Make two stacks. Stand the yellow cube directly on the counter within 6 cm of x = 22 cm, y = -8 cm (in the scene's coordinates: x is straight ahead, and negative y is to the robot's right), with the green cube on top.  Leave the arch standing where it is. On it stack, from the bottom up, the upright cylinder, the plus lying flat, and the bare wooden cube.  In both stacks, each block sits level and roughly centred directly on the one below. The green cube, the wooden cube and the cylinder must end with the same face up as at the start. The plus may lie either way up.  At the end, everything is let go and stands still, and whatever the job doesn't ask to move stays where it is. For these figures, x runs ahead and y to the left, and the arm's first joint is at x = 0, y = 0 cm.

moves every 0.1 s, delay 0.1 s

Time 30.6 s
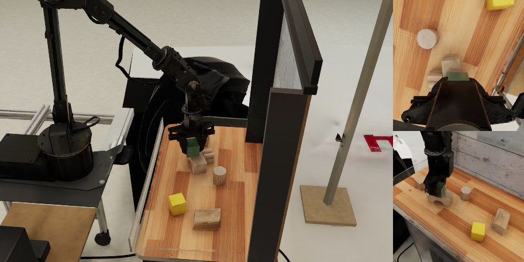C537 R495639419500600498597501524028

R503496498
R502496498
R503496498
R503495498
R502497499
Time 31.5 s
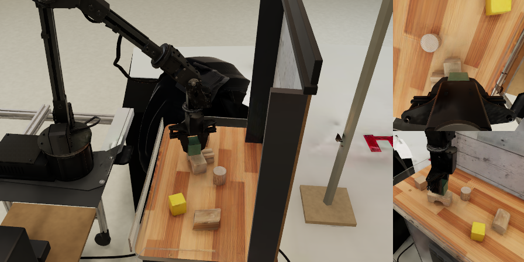C537 R496638419500600498597500525028

hold
R494500488500498501490
R488498477500497500490
R487495468
R487494466500500501490
R489495468500499501490
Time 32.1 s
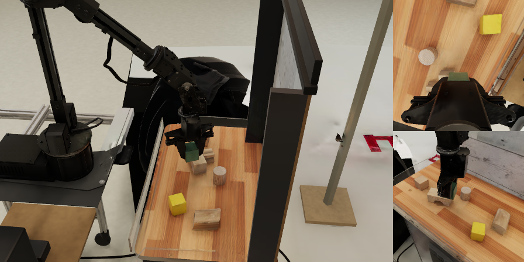C537 R494636410502600498595498530028

R489498468
R489499466500500501490
R489500468500500501490
R492501481
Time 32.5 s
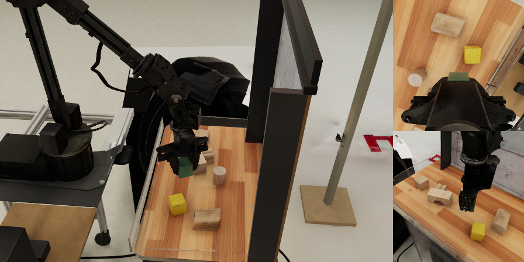C537 R491634394503600497594499534028

R493508487
R494512488501499501490
R494514488
R496513491
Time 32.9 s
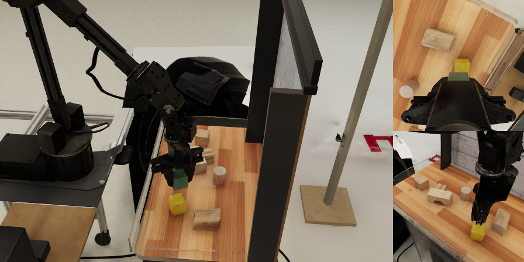C537 R490635389502600497594499535028

R497512496
R499512499500500501490
R498512501
R498512501
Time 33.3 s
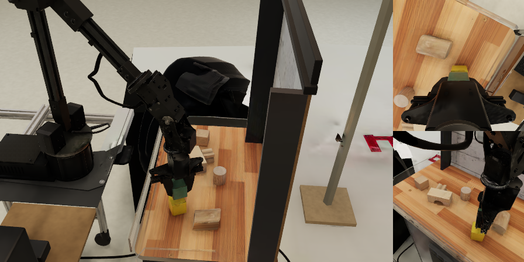C537 R489639387502600497594499534028

R499512501
R499511501
R497509501
R497506502
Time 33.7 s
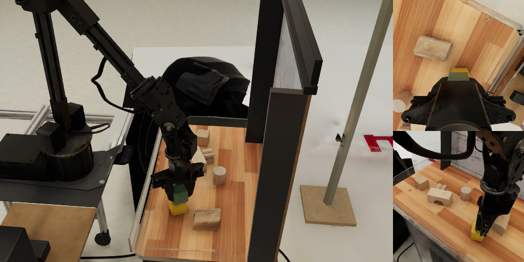C537 R490641387502600497594500534028

R498504502
R498504501
R498504501
R498504502
R499502501
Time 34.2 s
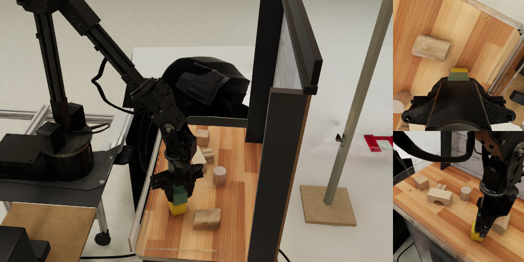C537 R489642387501600497594500534028

hold
hold
hold
R499500500500500500514
R499500500500500500513
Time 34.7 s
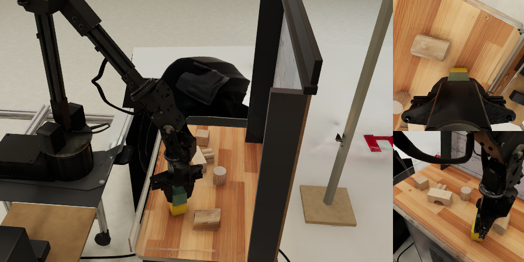C537 R489643387501600497594500534030

R501500500500500499509
hold
hold
hold
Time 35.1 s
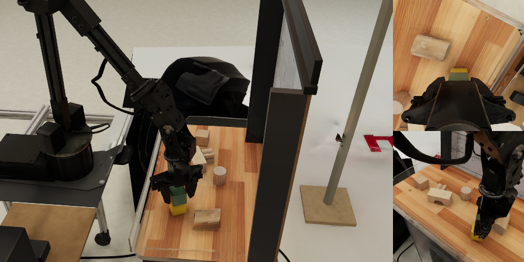C537 R489643387501600497594500535039

R502488499500500500517
R504476497500499500517
R507468503500499500510
R513465509500499498500
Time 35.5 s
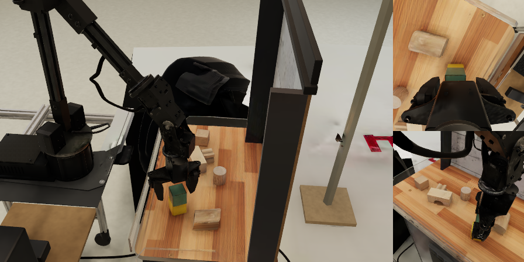C537 R489637387498600498593502536056

R520476518499498498500
R526488526499497498500
R524495527500496500500
R523501526500497501500
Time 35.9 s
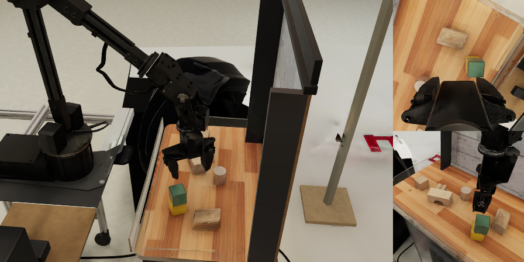C537 R496630394502600497593499537056

R525505527500497501500
R524507527500497501500
R519511522500497501500
R515513517
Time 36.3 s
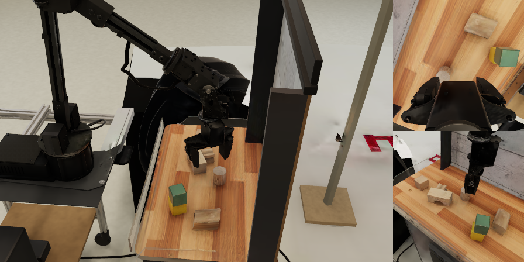C537 R505633403501600498592500540056

R512512513
R512510511500499499500
R508506508
R504506505
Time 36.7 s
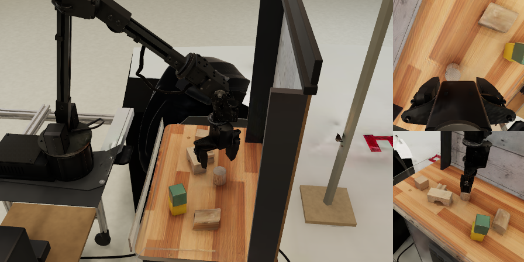C537 R508638408499600498591502542056

R503507503
R503506502
R500507502
R500507502500500500500
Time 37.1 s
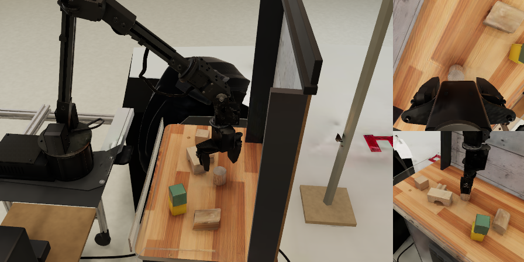C537 R510640408501600498591500542056

R501508502
R501505502
R500502502
R500501502
